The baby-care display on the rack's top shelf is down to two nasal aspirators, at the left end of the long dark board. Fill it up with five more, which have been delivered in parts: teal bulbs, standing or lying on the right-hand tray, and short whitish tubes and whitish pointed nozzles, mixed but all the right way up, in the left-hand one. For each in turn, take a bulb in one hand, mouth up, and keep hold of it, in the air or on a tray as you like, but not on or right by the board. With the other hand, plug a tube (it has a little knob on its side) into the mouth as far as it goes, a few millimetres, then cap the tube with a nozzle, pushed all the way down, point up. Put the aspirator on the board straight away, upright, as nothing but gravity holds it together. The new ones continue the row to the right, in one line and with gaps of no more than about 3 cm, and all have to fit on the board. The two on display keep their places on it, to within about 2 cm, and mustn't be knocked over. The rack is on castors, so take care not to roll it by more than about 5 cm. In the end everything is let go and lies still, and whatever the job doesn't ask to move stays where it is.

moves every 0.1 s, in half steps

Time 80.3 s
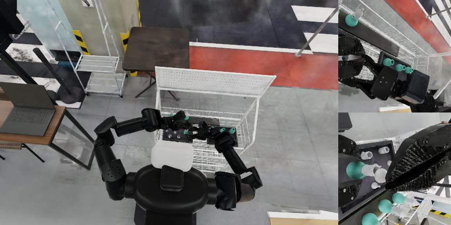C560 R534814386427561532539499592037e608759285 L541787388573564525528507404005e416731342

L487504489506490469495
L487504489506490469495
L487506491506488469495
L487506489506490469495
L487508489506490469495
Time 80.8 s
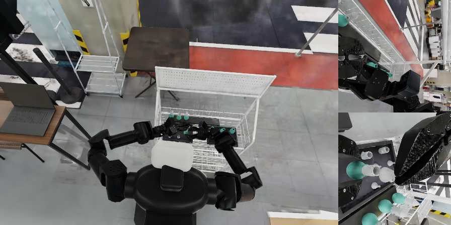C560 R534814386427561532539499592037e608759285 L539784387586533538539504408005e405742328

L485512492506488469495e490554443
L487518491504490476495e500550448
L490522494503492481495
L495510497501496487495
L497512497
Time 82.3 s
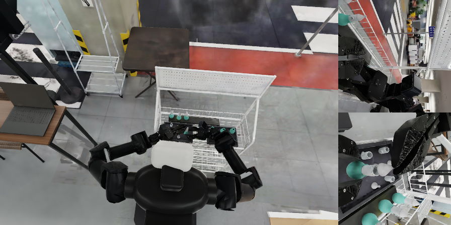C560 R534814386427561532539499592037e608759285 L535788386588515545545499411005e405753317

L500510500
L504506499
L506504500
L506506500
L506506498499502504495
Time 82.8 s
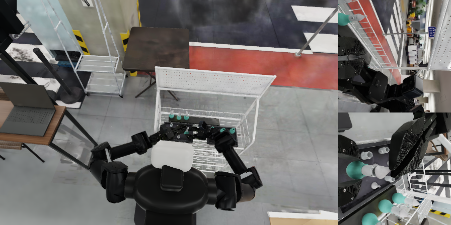C560 R534814386427561532539499592037e608759285 L536789387588514545546499411005e406753317

L505508496496502509495
L502506501494502514495
L500506506492500517495
L499508504491500521495
L500510500489502526495
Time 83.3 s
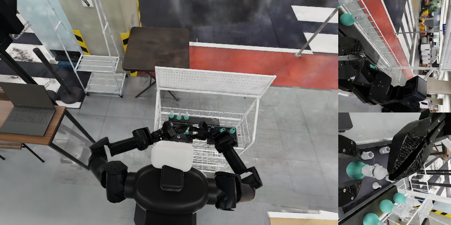C560 R535815386427561532540500592037e608759285 L537790387586530542545498411005e406749322

L499510498487502529495
R498496501 L500508500486502531495
R499496502 L500506500493502519495
R499494502 Le504502501
L497510497
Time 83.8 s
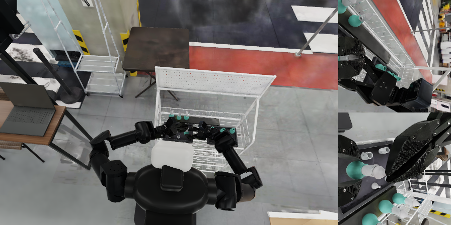C560 R534814386427561532539499592037e608759285 L538790387580545539544499410005e407744328

L497510497
L497510497
L497510497
L497510497
L497512497
L495506497
L495500497
L495494497504498493495
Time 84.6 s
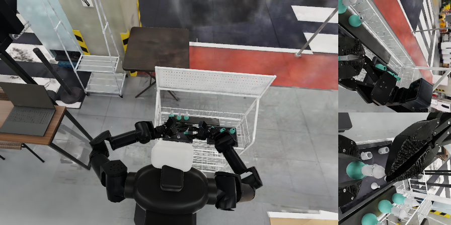C560 R534814386427560532539499592037e608759285 L538789388581544540544499410005e407745327

L495488497509498481495
R504506501 L492498492512500476495
R504506499 L488504493513498473495
R504506499 L485510492510498476495
R504506499 L487510491509500479495
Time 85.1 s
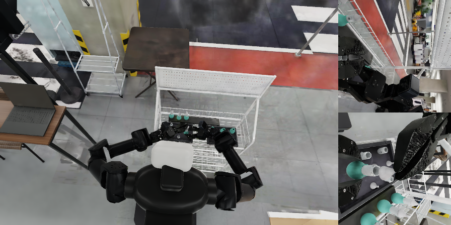C560 R534813386427560532539499592037e608759285 L536785387588518544545499411005e404751319

R502506499 L493508496505500488495
R502506499 L497512497
R502506499
R502504499
R502504499
hold
R501504498
R501504498
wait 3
L498504499
L495508497499500498495
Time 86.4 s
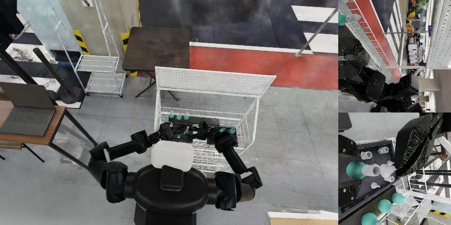C560 R534814386427560532539499592037e608759285 L535786386589514544544499410005e405753317

L493514498
L496518499
L498514499
L499512498
L502510501
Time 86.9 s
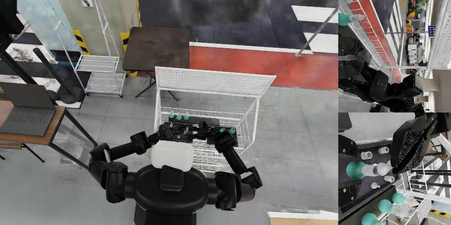C560 R534814386427560532539499592037e608759285 L535789386589514544545499411005e405754316

L505506503
L505504503
L505504505
L505504503497500505495
L504504501496500507495
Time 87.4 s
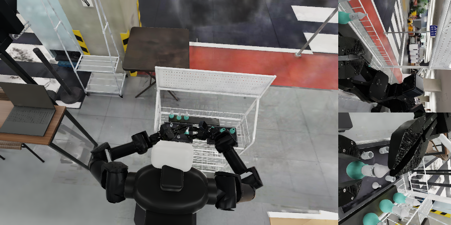C560 R535815386427561532540500592037e608759285 L536790386589516544545498410005e406754317

R496496501 L502502506495500512495
R496496501 L500504508492500517495
R498496501 L500504506489500522495
R498494501 L501504504488500524495
R496494501 L501504504489502526495
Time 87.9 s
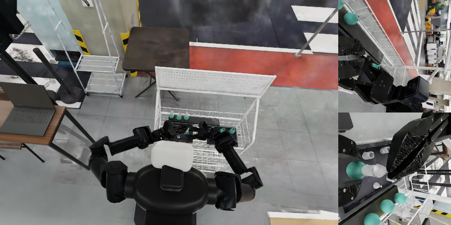C560 R535815385428561532540500592037e608759285 L537791386584535541544497410005e406748323

R497494503 L501504504487502529495
R497494503 L499500504493500519495
R497492503 L497498505
R499494502 Le501506496
R499496502 Le501506496
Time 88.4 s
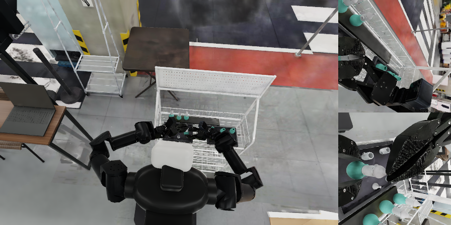C560 R535815385427561531539500592037e608759285 L537791387580546538544498410005e407745327

R499496502
R501496504
R501496504
R501496504
R501498502
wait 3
L500504500
L500506500
L500504500
hold
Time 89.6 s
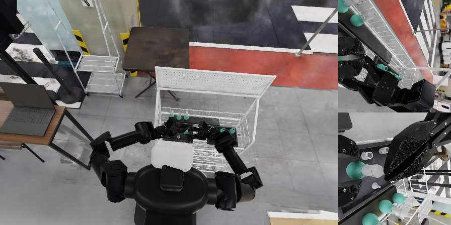C560 R535814386427561532539499592037e608759285 L537792387580546539544498410005e408746327

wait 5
L500502500500500500521
L500502500500500500521
L500502500500500500517
L502496499500500500507
L502496499
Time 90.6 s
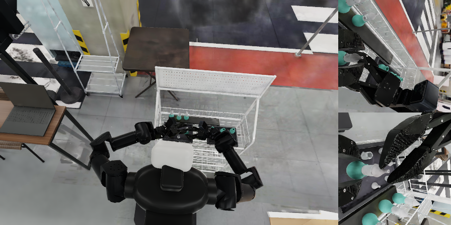C560 R535814386427561532539499592037e608759285 L537793387580546539545498410025e407746327

L502494499
L504494499
L504494499
L502494499
L502494499
L497484497
L490474493
L473490491499498504509
L462510490496494509509
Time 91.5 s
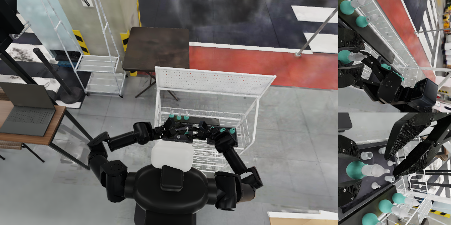C560 R535814386427561532539499592037e608759285 L533792385578549539546498411029e405745326

R504500507500504500490 L466538491492492517507
R508498514500508500490 L474554491489490522500
R508498514500508500490 L484548494490492517500
R513498525500514500490 L486548496490492517500
R521498538500520500490 L481558497489490522500
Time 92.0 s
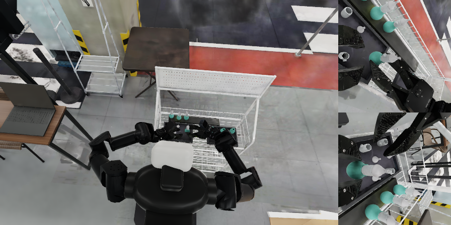C560 R537814391430561538548499588037e607760285 L526807383563567540554499416034e407745327

R516498529500516500490 L490538494494494514500e523518502
R523498537500522500490 L494524500496496509500e516516498
R532498553498532501490 L492524500494494508500
R522496535500520500490 L496512499497496505500
R521494538500520500490
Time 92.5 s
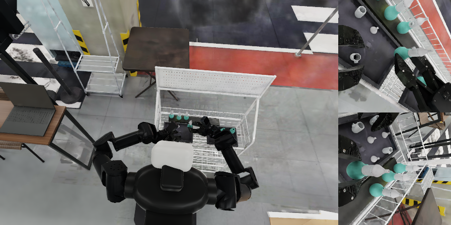C560 R542813399438561550563500578037e604762286 L523814382556573539557500418034e411748327

R533494557500530500490 L502494501
R521494538501520502490 L504496501
R525496539501520502490 L504494501
R536498554500530500490 L502494501
R521496538500520500490 L501496502
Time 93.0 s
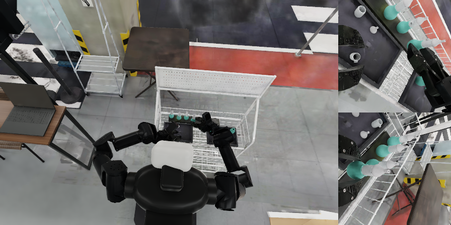C560 R550812412452560564580500560037e597765289 L523814382556573539557501418034e411748327

R516502535500516500490 L501496502
R522512542500520500490 L502494501
R517510539500518500490 L502494501
R511518524500510500490 L502496501
R504522513 L501496502
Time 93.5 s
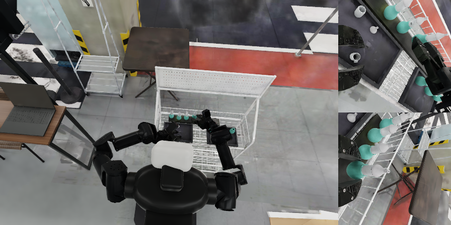C560 R553815421460560570587500550037e592767293 L523814382556573539557501418034e411748327

R502524508 L502496501
R498520507 L502496501
R497516505 L501496502
R498516501 L501494502
R498516501 L502494501
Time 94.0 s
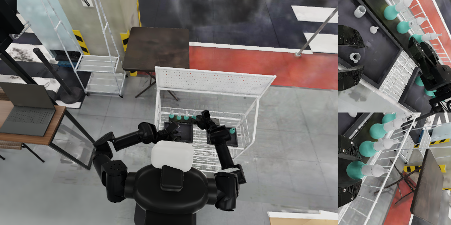C560 R553819422461560570587500550037e590767294 L523814382556573539557501418034e411748327

R498512501 L502496501
R498510499 L502496501
R498510501 L502496501
R500508500 L502496501
R499504498 L502494501
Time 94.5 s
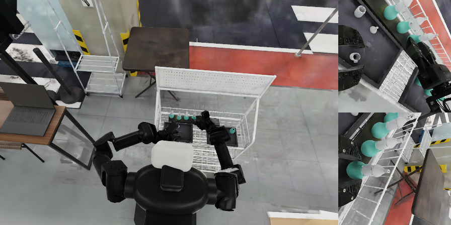C560 R553821422460560570587500550037e590768294 L523814382556573539557501418034e411748327

L501496502
hold
hold
L502496499
L502496499
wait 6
R500502500500500500514
R500502500500500500513
R500500500500500500511
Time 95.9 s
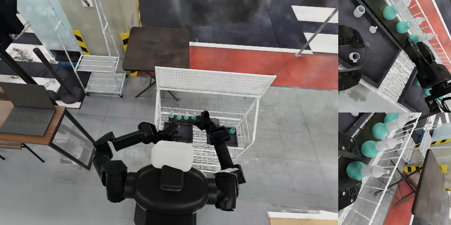C560 R552821422460560570587500550044e590768294 L524814382556573539557501418034e411748327

R500500500500500500505
R506492492
R511484487
R523470473500504500500
R532458460500508500500
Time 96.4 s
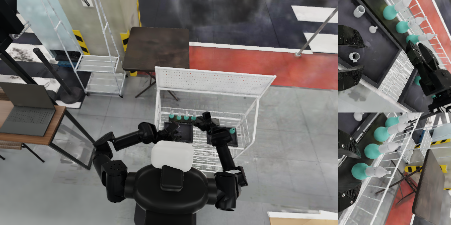C560 R555817417461561569587500549049e592768290 L524814382556573539557501418034e411748327

R549464459502512499500
R558474463502512499500
R562484462500514500500
R565488465502514501500
R567494465502514501500
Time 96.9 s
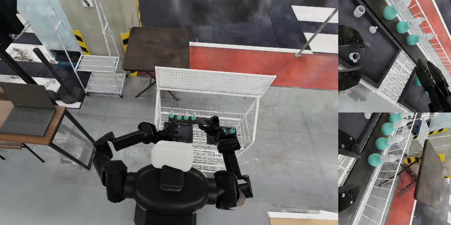C560 R569812407469560574592500539049e597768277 L524814382556573539557501418034e411748327

R569498466502516499500
R541494482502510499500
R535496484500506500500
R539494483500508500500
R543498482500508500500
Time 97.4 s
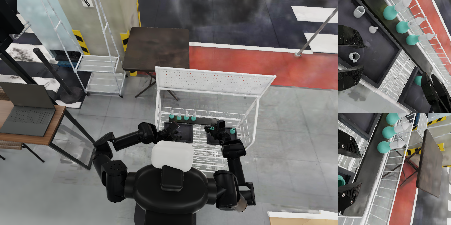C560 R579812401475559576595500531049e598767269 L524814382556573539557501418034e411748327

R531498485500506500500
R528498488502506499500
R521496492
R517498493500504500500
R515496496
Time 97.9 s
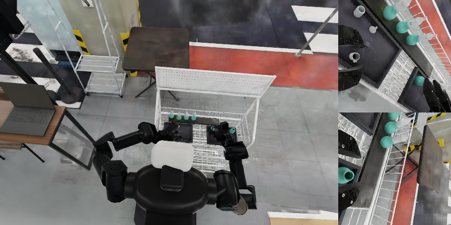C560 R584812399477559577596500528049e599767266 L524814382556573539557501418034e411748327

R519496495500504500500
R519498493
R517498493502504499500
R512498497
R508498498
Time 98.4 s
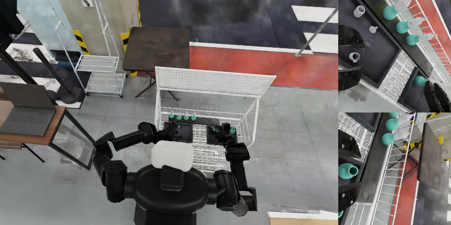C560 R587812397479559578596500526049e599767264 L524814382556573539557501418034e411748327

R504498501
R504498501
R504498501
R504498501
R504498501
R504498501
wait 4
R500516500 L500512500
R500534500 L500524500
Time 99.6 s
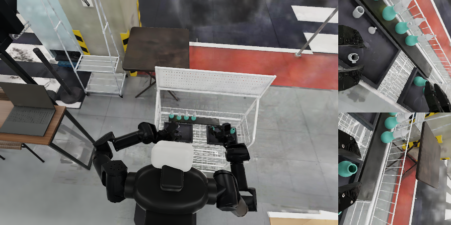C560 R588811398480558579597499526049e599767263 L524814383556572540557501418034e411748327

R497554497 L499540496
R495562497 L501544496
R497548497 L500534494
R497530497 L498522494
R498512501 L501512498
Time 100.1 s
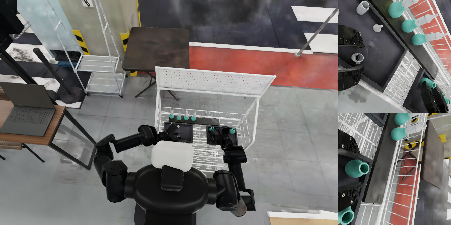C560 R588822397480559578597499525049e597768263 L523821383556573540557501418034e412750326

R496506501 L501506498
R496500501500500500460 L503504497498500501466
R496500501500500500460 L501504498498500501466
R498500501498500501460 L498504501500500500476
R498502501498500501463 L494504502501500502482
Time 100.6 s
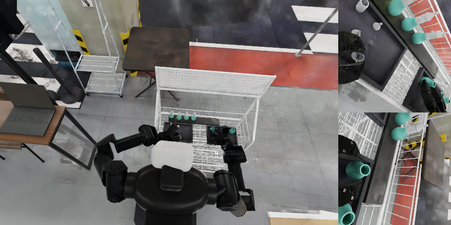C560 R588823397480559578597500525037e596768263 L524821382556573539557500418019e413750326

R498500501500500500463 L496506499501500502482
R498500501500498500463 L498504499500500500482
R500488500 L498494499
R502476499 L498482499
R500452500500492500490 L500456500501502498490
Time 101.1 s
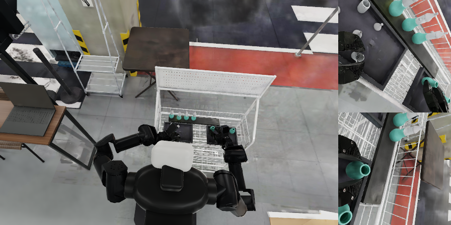C560 R587820397478559577596501527037e598767264 L524819382557573539557499418019e411750326

R495436497500484500490 L501436504505504495490
R476450494501478498490 L502426506506506492490
R452472491501476498490 L503426503507506490490
R440490486500476500490 L501430504507506490490e479492491
R438494486500474500490 L511432501506506490490e488496495
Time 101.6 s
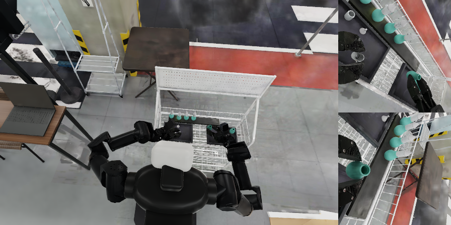C560 R578811395464559572589500545037e604763264 L524801382564566539553500415019e406746326

R437500484500472500490 L520432505507506490490
R440500488500474500490 L523436502507508490490
R440502486499474498490 L541454507507506490490
R435500483499470498490 L561472512507506490490
R444502485500474500490 L562486505506506490490
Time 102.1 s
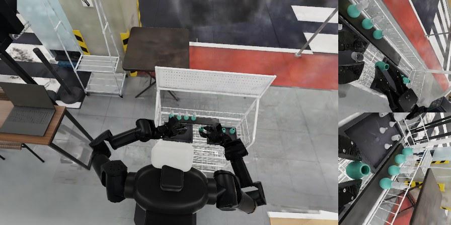C560 R562811391447559561575500566037e608760268 L535789384572557540548500412019e409746328

R444502487500476500490 L543500505504504493490
R437504484500474500490 L534512503503504495490
R444502487500476500490 L527516501501504496490
R455504488499480498490 L514516498e512518492
R462502492499482498490 L503516497e506514490
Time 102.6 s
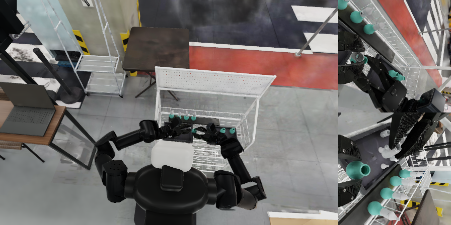C560 R548811387436559549560500580037e609760273 L541791385576553539545500411019e414749328

R467500493500484500490 L501514498
R476502494500488500490 L500510500
R481502493499490498490 L501510498
R486502496499494498490 L501508498
R489500497500494500490 L501506498
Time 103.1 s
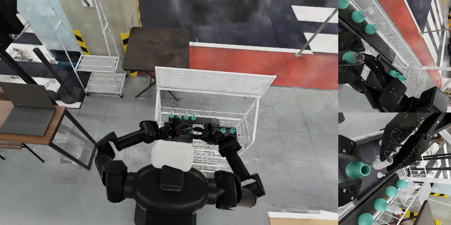C560 R542811386431559543553500585037e609759276 L541792385576553539546500411019e414750328

R486500496500494500490 L501504498
R487502497499494498490 L501504498
R484502496499492498490 L501504498
R489502497 L501504498
R495502497
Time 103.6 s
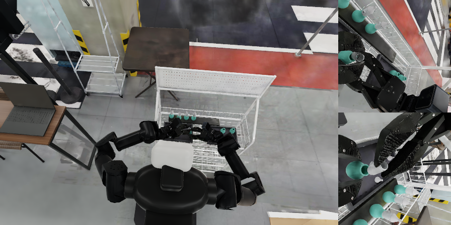C560 R539811385430559540549499587037e609759278 L541793385576553539546500411019e414750328

hold
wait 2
L504502501489504491490
L507506502479508479490
L499514511486504487490
L492520508
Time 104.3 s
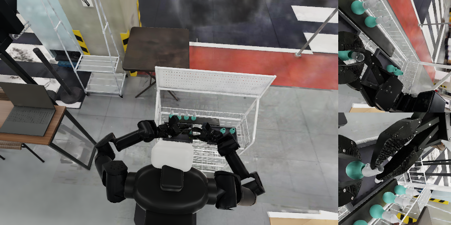C560 R539811385430559540549499587037e609759278 L542794385582549531541488410019e414751327

L499510502
L500510500
L498508499
L495504497
L495504495
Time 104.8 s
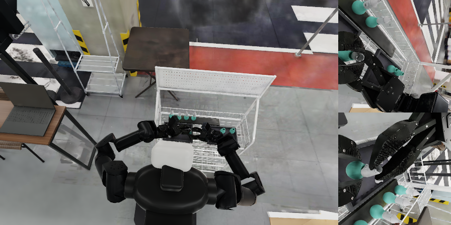C560 R539811385430559540549499587037e609759278 L542796385582549531541488410019e414751326

L493504496
L491504496
L490506494
L495506497496498509490
L498506501491498519490
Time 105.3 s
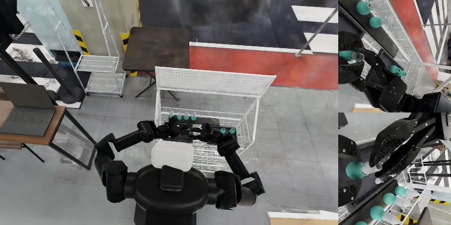C560 R539811384430559539549500587037e609759278 L541797384579553530543487410019e414750327

R501498504 L505500505489498522490
R503498503 L508500506489498522490
R503498503 L508502508489500522490
R501498504 L508502508491500519490
L505500505495500512490e532496516
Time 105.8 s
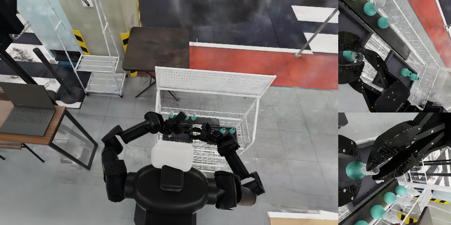C560 R539812385430560540549500587037e609759278 L543798385568569525546488412019e424746336

hold
hold
hold
hold
L500500500500500500518
L500500500500500500518
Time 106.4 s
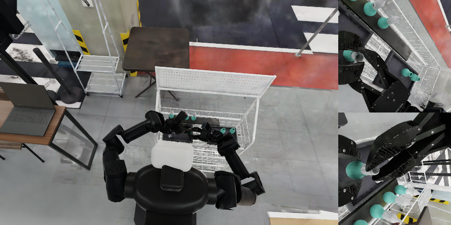C560 R539811385430559540549499587037e609759278 L543798385567570525546488412025e426747336

L500500500500500500515
L500500500500500500506
hold
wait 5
L494488500
L489476497
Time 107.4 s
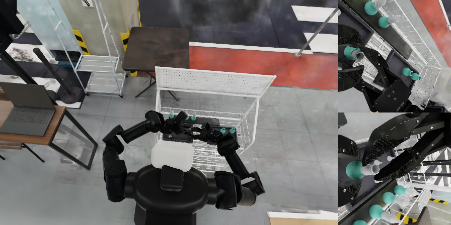C560 R539811385430559540549499587037e609759278 L542797384567570524546487412035e425747336

L468476505502490501489
L451482510505480503489
L447516511504474505491
L452540514502472506500
L465538508501478504500
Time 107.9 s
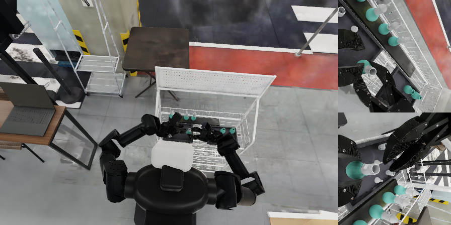C560 R539811385430559540549499587037e609759278 L531799388557572539563492422024e420751330

L465538510501476504500
L461542515504472505500
L465542508501478504500
L471534506501482504500e501528468
L474528511503482503500e506526471
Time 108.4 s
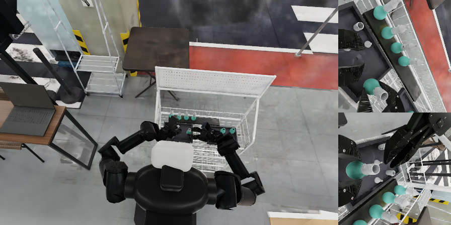C560 R539811385430559540549499587037e609759278 L522808392545573552578497437024e419757323

L483524505501486502500
L483520505501488502500
L486514508501490502500
L490510503501494502500
L491506505500494500500
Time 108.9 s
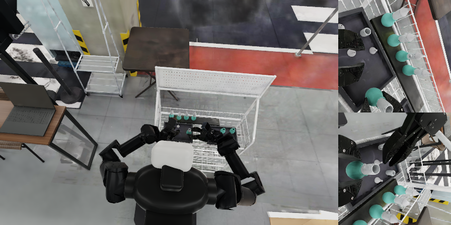C560 R539811385430559540549499587037e609759278 L519813393539573556583499444024e420760319

L491508505500492500500
L489510505502492501500
L491512505502494501500
L492508502
L496504499
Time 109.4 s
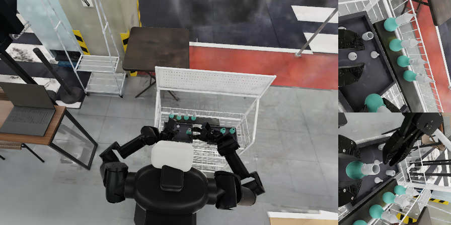C560 R539811385430559540549499587037e609759278 L517814394536573558585500448024e420761318

hold
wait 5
L500512500
L500524500
L499536498
L499538498
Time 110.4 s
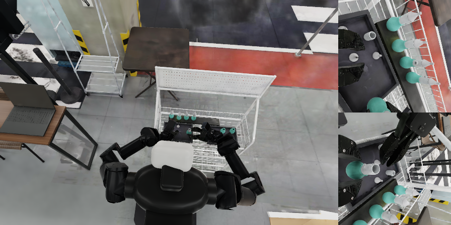C560 R539811385430559540549499587037e609759278 L516819394536572559585500448024e420762317

L501530498
L503520495
L503508497
hold
L502500499498500501476
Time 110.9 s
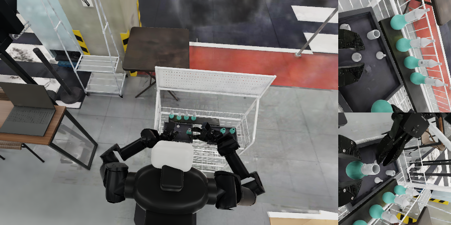C560 R539811385430559540549499587037e609759278 L516823393535573559585500448020e420763316

L502500499498498501476
L501498502500498500485
L501498502499500498494
L501500502499500498494
L499500502500500500494
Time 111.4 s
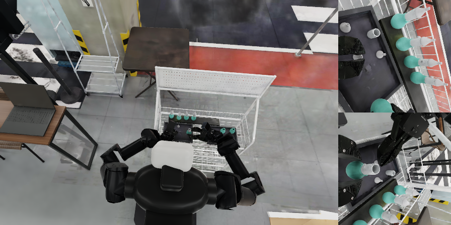C560 R539811385430559540549499587037e609759278 L517823393535573558586500448007e420763316

L499488502
L499476502
L502446506503506497494
L500428506507510494494
L498448509507506496494
